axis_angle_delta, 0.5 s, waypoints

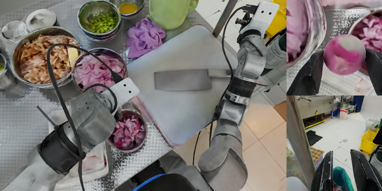R 278 -557 170, 60 -78 -16, -79 -61 0, 20. L 277 -27 131, 19 -21 -96, -98 -6 -18, 49. Camera 103 -11 618, 30 -21 -93, -57 -82 0

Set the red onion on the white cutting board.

right position: 2.6 6.3 0.1; rotation: 0.11 0.12 0.99 9.1; gripper: 2.0
left position: -1.9 -11.5 -2.8; rotation: -0.09 0.02 -1.00 8.5; gripper: 4.2
